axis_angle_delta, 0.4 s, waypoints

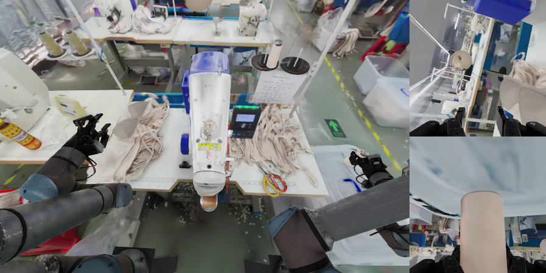R 539 -784 -22, 91 -20 -36, 21 98 0, 55. L 483 438 288, 98 -3 -19, -19 -20 -96, 44. Camera 77 -1 754, 59 5 -81, 4 -100 -3

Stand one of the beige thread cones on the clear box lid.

right position: -0.1 0.0 -0.2; rotation: 0.58 0.34 0.74 0.1; gripper: 1.5
left position: 0.0 0.0 0.0; rotation: 0.01 0.99 -0.13 0.1; gripper: 4.4
